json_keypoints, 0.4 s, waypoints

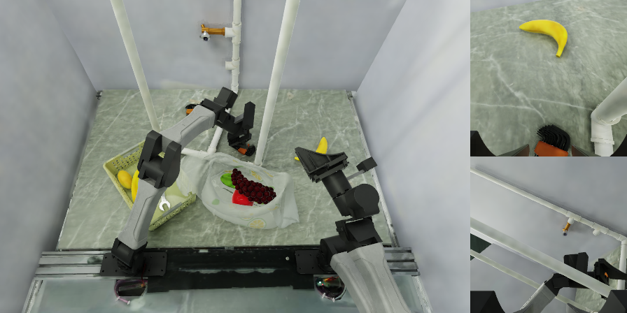R 222 -179 310, 88 42 22, 35 -28 -90, 41. L 428 -58 67, -4 -76 -65, -99 13 -9, 53. Camera -177 18 953, 52 -3 -86, -2 -100 3
{"right": {"points": [115.8, -229.2, 284.5, 211.0, -170.6, 337.6, 232.3, -187.4, 283.1]}, "left": {"points": [432.8, 33.2, 144.2, 391.6, -53.3, 63.4, 463.4, -62.8, 69.7]}}

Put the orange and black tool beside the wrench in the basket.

{"right": {"points": [115.7, -229.2, 284.5, 211.0, -170.7, 337.5, 232.1, -187.3, 283.5]}, "left": {"points": [441.7, 30.1, 91.0, 384.5, -51.7, 9.9, 476.3, -64.2, 10.7]}}
